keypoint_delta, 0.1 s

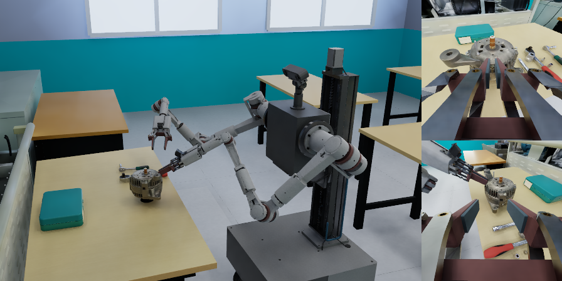R -246 732 1914, -2 47 -88, -100 0 2, 51. L -212 774 1730, -87 50 -2, -2 0 100, 8. Base. Camera 913, 0 34 94, 100 0 0

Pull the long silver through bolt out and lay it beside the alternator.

R500500500504500500495500501 L500490499500500492500500508
